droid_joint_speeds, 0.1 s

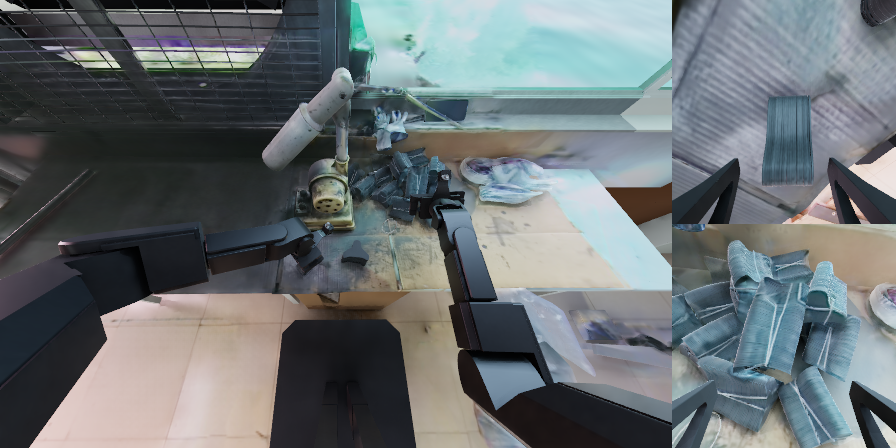R joints -6 8 -1 -86 0 0 34, 608 -274 145, 84 -10 -53, -3 -99 14, 99. L joints 39 -30 -87 90 50 14 -68, 438 119 53, 0 1 -100, -78 -62 -1, 66. Torso joints 0. Base. Camera 219 26 655, 49 0 -87, -1 -100 0

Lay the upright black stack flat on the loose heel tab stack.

[0.00, 0.00, 0.00, 0.00, 0.00, 0.00, 0.00, 0.01, 0.00, 0.00, 0.00, 0.00, 0.00, 0.00, 0.00, 0.36, 0.000, 0.000, 0.000, 0.00]
